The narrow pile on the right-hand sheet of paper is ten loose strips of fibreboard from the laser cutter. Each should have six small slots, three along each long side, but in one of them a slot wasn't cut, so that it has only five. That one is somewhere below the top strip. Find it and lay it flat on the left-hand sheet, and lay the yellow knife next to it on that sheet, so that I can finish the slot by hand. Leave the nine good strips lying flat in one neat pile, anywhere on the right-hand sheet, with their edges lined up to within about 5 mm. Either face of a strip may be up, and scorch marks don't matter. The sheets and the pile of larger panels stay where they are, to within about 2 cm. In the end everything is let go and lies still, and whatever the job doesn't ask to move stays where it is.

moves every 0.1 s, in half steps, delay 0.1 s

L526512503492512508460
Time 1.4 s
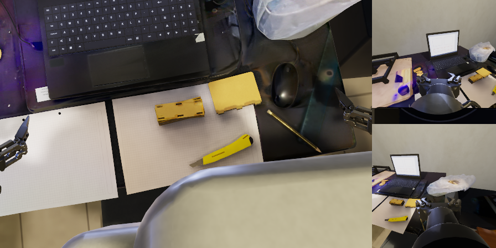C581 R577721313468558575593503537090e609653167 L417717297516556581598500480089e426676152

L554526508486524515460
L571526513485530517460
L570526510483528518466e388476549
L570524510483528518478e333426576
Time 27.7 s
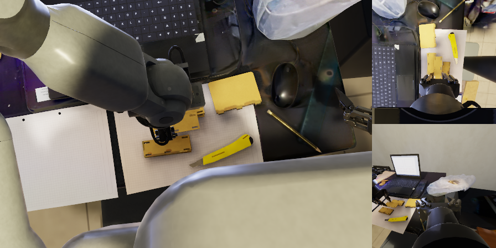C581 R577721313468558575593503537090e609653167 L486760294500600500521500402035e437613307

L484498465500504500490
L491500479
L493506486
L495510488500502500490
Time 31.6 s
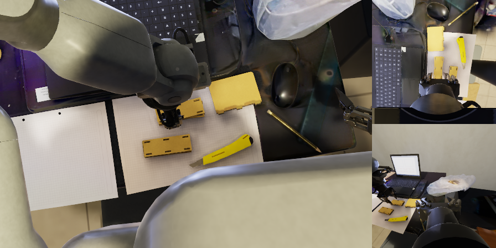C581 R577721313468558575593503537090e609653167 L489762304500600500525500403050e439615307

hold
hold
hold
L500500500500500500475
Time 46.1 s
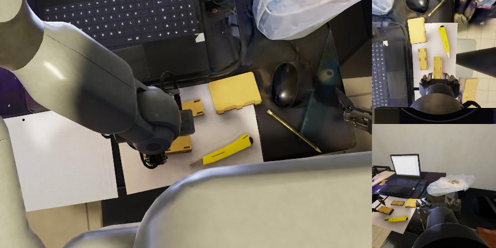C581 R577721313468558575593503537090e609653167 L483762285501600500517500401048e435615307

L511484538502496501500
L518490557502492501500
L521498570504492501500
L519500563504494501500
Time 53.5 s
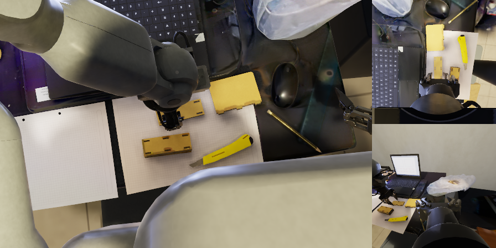C581 R577721313468558575593503537090e609653167 L489766304500600500524500403050e439619308

hold
L500500500500498500475
L500500500500498500475
L500500500500500500482
L499500502500500500491
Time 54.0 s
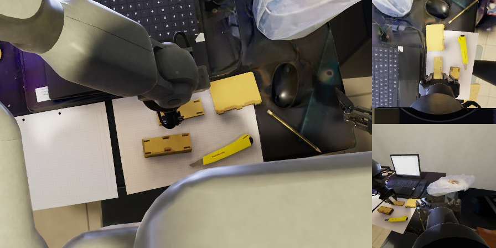C581 R577721313468558575593503537090e609653167 L489766304500600500525500403035e439619308

L500500500500500500491
L500500500500500500491
L498488499
L498476499
L482458497
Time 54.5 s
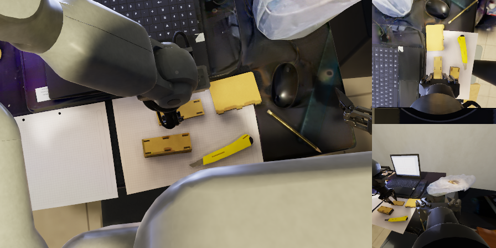C581 R577721313468558575593503537090e609653167 L489765304501600500525500403035e438617308

L465450491
L444468483
L431488478499504502490
L432496476
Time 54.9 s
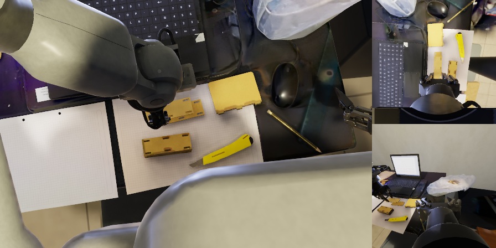C581 R577721313468558575593503537090e609653167 L481758302501600500524500403035e432610305

L435496481
L431498480500502500490
L433498480e475474483
L433496478499502502490e479472484
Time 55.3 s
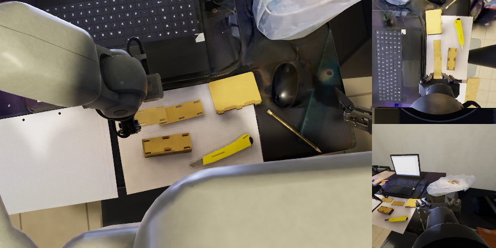C581 R577721313468558575593503537090e609653167 L468758298501600500522500403035e423607301

L429496479499504502490
L433498478
L433498480500502500490
L431498480
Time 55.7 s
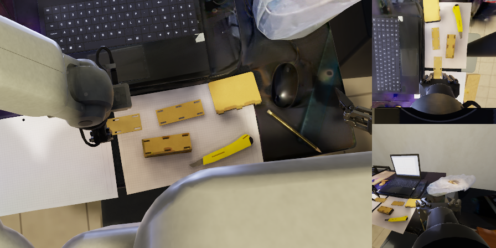C581 R577721313468558575593503537090e609653167 L455758294500600500520500402035e418603298

L431498478
L437502479498502501490
L441506482e485492488
L448508486
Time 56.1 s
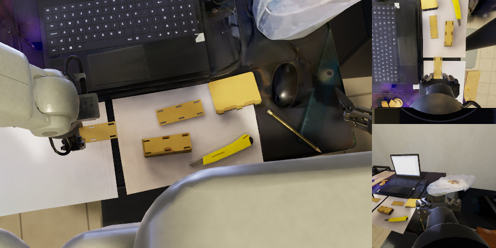C581 R577721313468558575593503537090e609653167 L442758290500600500518500402035e412601294

L457506491500500500490
L474514495
L484518500
L492520498
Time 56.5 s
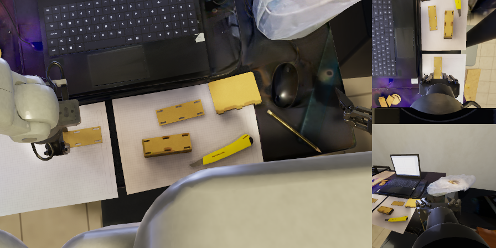C581 R577721313468558575593503537090e609653167 L435761288500600499518499402035e409601293

L492516500
L494514498
L496512501
L498510499
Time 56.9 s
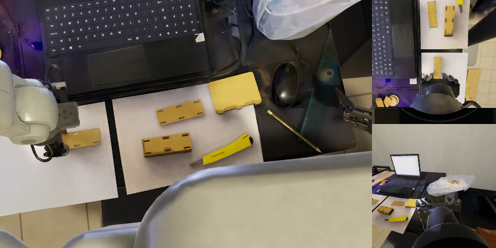C581 R577721313468558575593503537090e609653167 L434764288500600499518499402035e409604294

L498510501
L499512502
L499508502
L501504502
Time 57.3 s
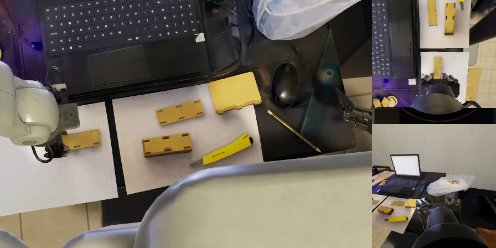C581 R577721313468558575593503537090e609653167 L433766288500600499518499402035e409606294

hold
hold
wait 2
L500500500502502501517
L500500500502502501517
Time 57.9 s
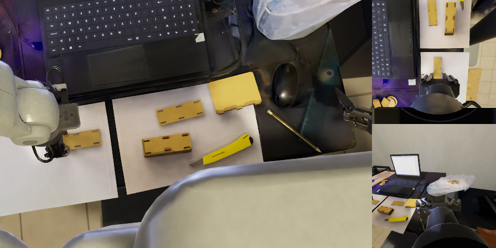C581 R577721313468558575593503537090e609653167 L433766288500600500518500402036e409606294

L501488496498500499513
L501476498
L516460508
L532450511
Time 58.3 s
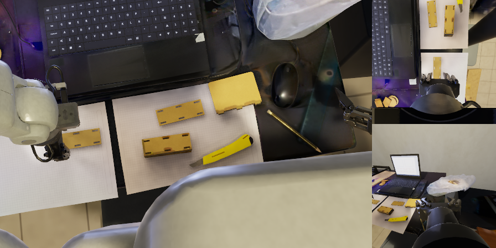C581 R577721313468558575593503537090e609653167 L434763288500600499518499402050e409604294

L555466519502500501500
L567486522
L568496518502498501500
L565498519
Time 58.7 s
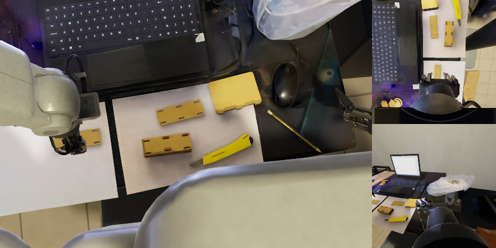C581 R577721313468558575593503537090e609653167 L445758291500600499520499402050e414600295

L569500520501498498500
L564500523
L562500523
L566500524502498501500
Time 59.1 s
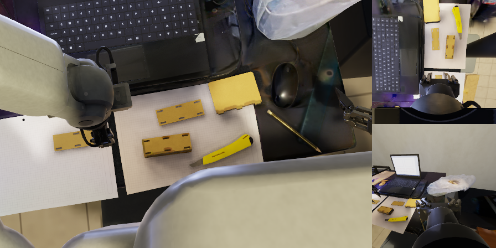C581 R577721313468558575593503537090e609653167 L458758294501600499521499402050e420603299

L567502522
L566502524502498501500
L567500522
L564500523502498501500
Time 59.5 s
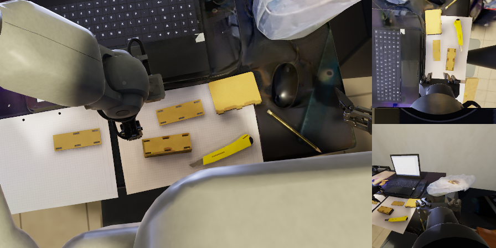C581 R577721313468558575593503537090e609653167 L472758298500600499524499403050e428607303

L562506523
L558510522
L549510519502498501500
L537508516
